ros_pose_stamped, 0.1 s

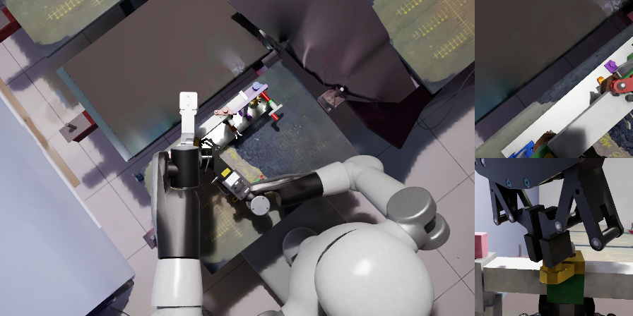R 508 75 170, 97 12 19, 12 -99 1, 28. L 484 87 233, 20 -14 -97, -62 -78 -2, 6. Camera 329 67 1302, 6 -5 -100, -63 -77 0
right_pose: {position: {x: 0.5079, y: 0.0754, z: 0.1702}, orientation: {x: -0.635, y: -0.040, z: -0.770, w: 0.043}}
right_gripper: {position: 0.0278}
left_pose: {position: {x: 0.4843, y: 0.0865, z: 0.2326}, orientation: {x: 0.936, y: -0.329, z: 0.120, w: 0.033}}
left_gripper: {position: 0.0063}

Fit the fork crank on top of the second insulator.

right_pose: {position: {x: 0.5060, y: 0.0775, z: 0.1701}, orientation: {x: -0.634, y: -0.042, z: -0.771, w: 0.045}}
right_gripper: {position: 0.0000}
left_pose: {position: {x: 0.4906, y: 0.0881, z: 0.2298}, orientation: {x: 0.936, y: -0.329, z: 0.125, w: 0.028}}
left_gripper: {position: 0.0000}
